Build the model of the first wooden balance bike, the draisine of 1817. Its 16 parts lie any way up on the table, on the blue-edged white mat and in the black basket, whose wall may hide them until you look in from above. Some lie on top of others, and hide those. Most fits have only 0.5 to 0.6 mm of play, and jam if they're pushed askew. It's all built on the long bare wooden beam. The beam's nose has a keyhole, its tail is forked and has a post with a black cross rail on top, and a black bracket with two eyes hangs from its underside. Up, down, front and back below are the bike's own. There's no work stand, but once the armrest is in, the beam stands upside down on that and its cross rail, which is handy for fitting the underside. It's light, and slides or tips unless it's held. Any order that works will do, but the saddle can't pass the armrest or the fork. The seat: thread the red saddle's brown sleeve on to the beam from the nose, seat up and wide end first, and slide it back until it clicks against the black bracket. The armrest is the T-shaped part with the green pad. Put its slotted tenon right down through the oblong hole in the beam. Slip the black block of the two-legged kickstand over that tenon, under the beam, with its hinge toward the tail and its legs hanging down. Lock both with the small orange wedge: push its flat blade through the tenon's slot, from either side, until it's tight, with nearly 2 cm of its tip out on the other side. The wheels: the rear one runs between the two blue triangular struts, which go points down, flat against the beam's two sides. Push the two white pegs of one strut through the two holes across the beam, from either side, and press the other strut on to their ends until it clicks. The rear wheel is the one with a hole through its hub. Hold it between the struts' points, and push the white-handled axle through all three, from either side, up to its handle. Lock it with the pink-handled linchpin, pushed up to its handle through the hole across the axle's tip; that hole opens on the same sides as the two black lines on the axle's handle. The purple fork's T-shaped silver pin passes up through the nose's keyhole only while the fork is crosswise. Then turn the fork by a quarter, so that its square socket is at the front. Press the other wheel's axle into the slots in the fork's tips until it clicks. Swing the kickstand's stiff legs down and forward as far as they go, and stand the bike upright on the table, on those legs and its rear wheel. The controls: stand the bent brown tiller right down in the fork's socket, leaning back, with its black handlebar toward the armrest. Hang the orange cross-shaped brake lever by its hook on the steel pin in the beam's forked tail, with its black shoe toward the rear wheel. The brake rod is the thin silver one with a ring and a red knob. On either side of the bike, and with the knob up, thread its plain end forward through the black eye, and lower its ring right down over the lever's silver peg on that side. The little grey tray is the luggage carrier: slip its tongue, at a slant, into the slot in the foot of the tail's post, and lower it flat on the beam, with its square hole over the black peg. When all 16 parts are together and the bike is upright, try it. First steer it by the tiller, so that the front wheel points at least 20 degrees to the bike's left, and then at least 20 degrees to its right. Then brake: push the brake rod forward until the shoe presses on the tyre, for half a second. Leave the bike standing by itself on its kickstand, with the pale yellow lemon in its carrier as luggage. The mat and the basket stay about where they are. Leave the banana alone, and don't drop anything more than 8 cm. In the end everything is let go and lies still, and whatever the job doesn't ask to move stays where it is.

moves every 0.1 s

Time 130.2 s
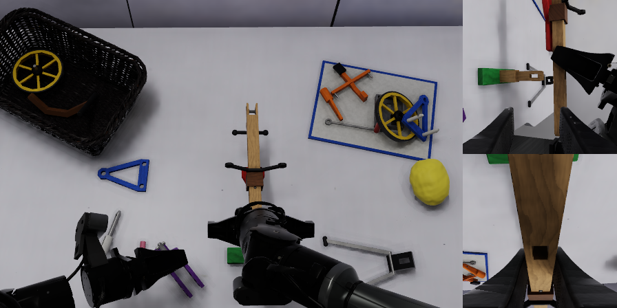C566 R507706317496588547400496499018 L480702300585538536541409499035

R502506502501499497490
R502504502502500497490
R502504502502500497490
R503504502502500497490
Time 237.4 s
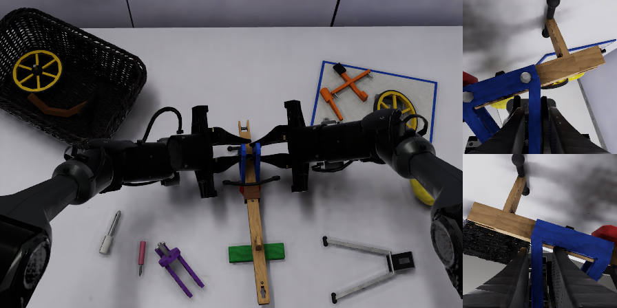C566 R508716349419558513507532405017 L504713349584548526490468594018

R518488500 L482489494
R528483500505499497500 L472483488503502501500
R533479499508498495500 L466480485506504503500
R525483498508497495500 L474485488506504503500
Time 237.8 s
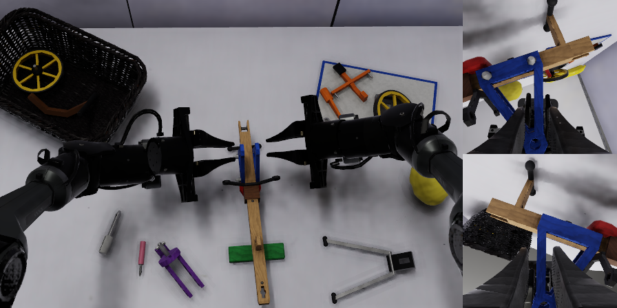C566 R516711349422560516510537407017 L496708346584548525492466593018

R522487498511495493500 L483488487511507504500
R520489498514493491500 L488490485516510506500
R523488498517491488500 L490489482520513507500
R525488501518491487500 L490489482521514508500
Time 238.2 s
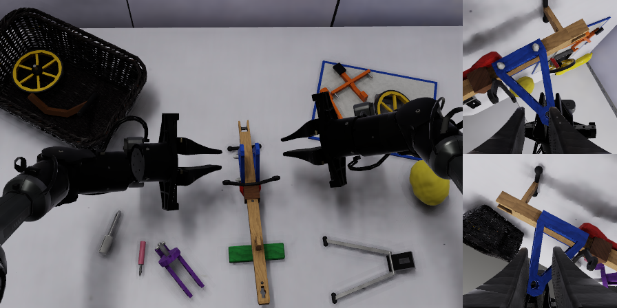C566 R521707348427566517523548415017 L492704340585548523503451587018

R527488503519492486500 L491490481521514508500
R528488504519492486500 L491491481522514508500
R528488504519492486526 L491492480522514508500
R528487504519492485526 L491492480522514507500
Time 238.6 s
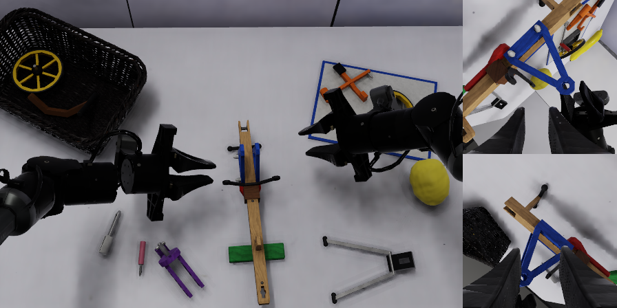C566 R529703348435572523540558429035 L490701334585549521520434572018

R528488503519492485514 L491492480522514507500
R528488503519491485500 L491493479522514507500
R523494498517489485500 L492494479522514508500
R518499494514487485500 L492494478522514508500
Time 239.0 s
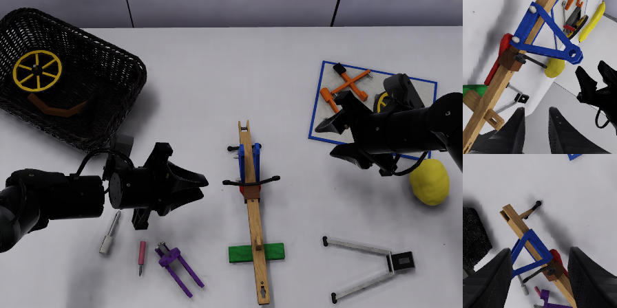C566 R536700347444578528558561446042 L487699327585549519534421551018

R512506488511484485500 L492495478522514507500
R509510485509482486500 L492495477522515507500
R507512483508480486500 L493496477522515507500
R505512482508480487500 L493497477522515507500
